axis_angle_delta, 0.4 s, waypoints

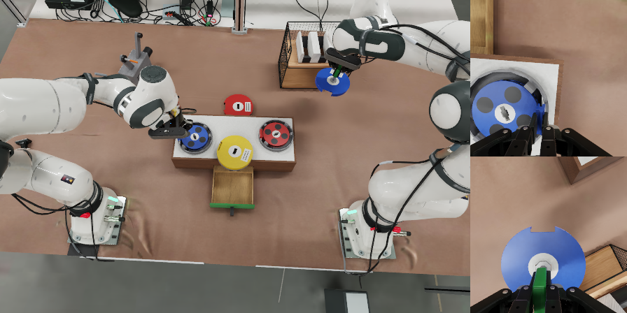R 522 -391 231, 0 0 -100, 42 91 0, 14. L 255 219 152, 0 0 -100, -9 100 0, 11. Camera -248 -16 1116, 40 1 -92, 5 -100 1

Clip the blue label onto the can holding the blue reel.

right rotation: 0.91 0.14 0.39 0.1; gripper: 0.0
left position: 0.0 0.2 -1.0; rotation: 0.08 -0.18 0.98 0.5; gripper: 0.0
